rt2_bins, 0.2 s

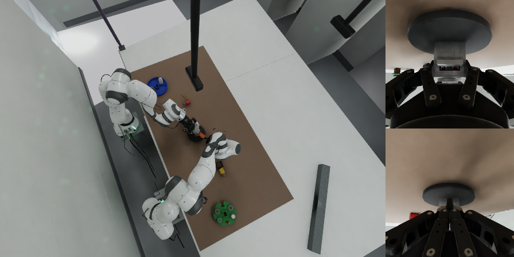R 524 -50 67, -32 59 -74, -88 -47 1, 0. L 477 42 61, 39 -73 -56, 88 47 -1, 55. Camera 273 -331 1453, 13 28 -95, 91 -42 0

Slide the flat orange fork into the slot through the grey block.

0 128 128 128 128 128 128 210 128 128 128 128 128 128 211
